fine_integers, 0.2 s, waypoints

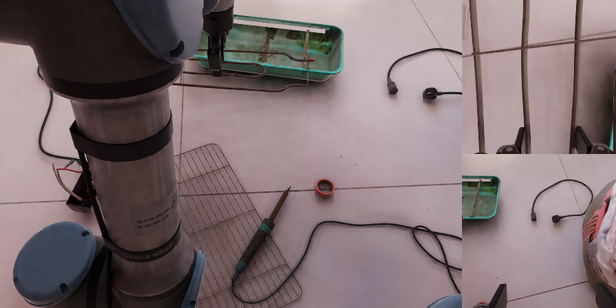R 375 -337 432, 50 1 -86, 1 -100 0, 87. L 553 165 123, 0 0 -100, 100 8 0, 52. Camera -126 4 715, 58 11 -81, 19 -98 0
37452,-33686,43218,-30299,-210,-8179,8749,55297,16533,12270,21258,23126,-91,5212

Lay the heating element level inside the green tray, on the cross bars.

37453,-33689,43220,-30300,-210,-8180,8751,65642,16307,13712,21009,23375,-133,1171
